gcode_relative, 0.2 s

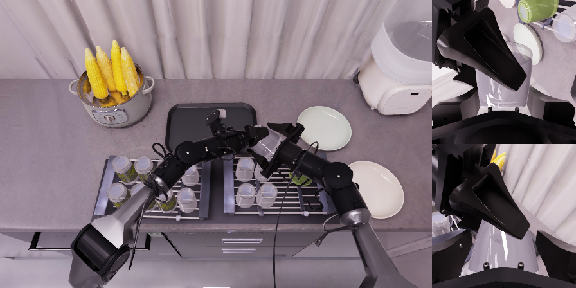R 396 -131 235, 69 64 -34, 72 -62 30, 85. L 409 -119 236, 45 -85 -29, 26 44 -86, 62. Camera 10 -11 859, 51 1 -86, -1 -100 -1

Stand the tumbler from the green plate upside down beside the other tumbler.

T1 G91 G1 X-10.2 Y-11.5 Z4.0 A0.0 B0.1 C-0.1 S85.8
T2 G91 G1 X0.6 Y0.7 Z0.8 A0.1 B0.1 C0.2 S49.4
